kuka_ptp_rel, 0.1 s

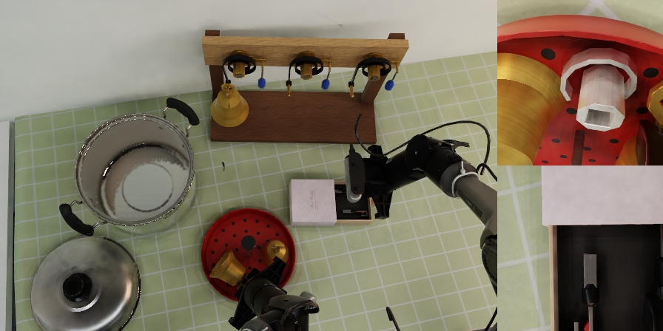R joints 6 110 -62 29 45 -97, 345 -193 31, 5 34 -94, 99 -15 0, 6. L joints -70 107 -56 40 54 39, 199 61 24, 39 24 -89, -69 72 -11, 11. Camera 95 74 987, 33 -5 -94, -15 -99 0

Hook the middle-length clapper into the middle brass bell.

R: PTP_REL {A1 0.21, A2 -0.10, A3 0.02, A4 -0.32, A5 -0.15, A6 0.55}
R: GRIP(0.0)
L: PTP_REL {A1 0.48, A2 -2.29, A3 -0.34, A4 -1.54, A5 0.80, A6 0.16}
L: GRIP(0.0)
